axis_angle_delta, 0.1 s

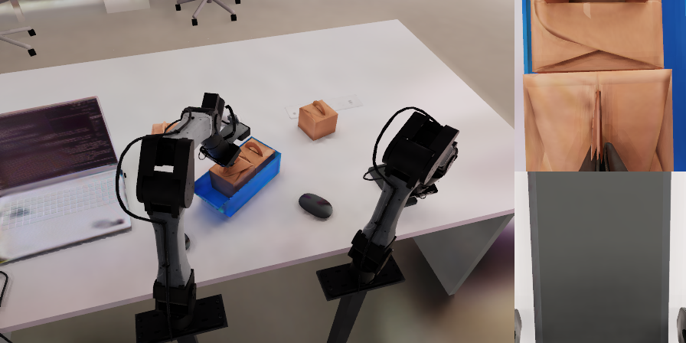R 212 -458 18, 34 4 -94, 5 -100 -2, 97. L 378 26 122, 24 -35 -91, -81 -59 1, 4. Camera -430 149 938, 67 -17 -73, -25 -97 -1

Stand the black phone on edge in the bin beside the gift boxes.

right position: 0.0 -0.1 -0.1; rotation: -0.52 0.85 -0.01 0.7; gripper: 5.6
left position: 0.1 0.0 -0.9; rotation: -0.33 0.00 0.94 0.6; gripper: 0.1
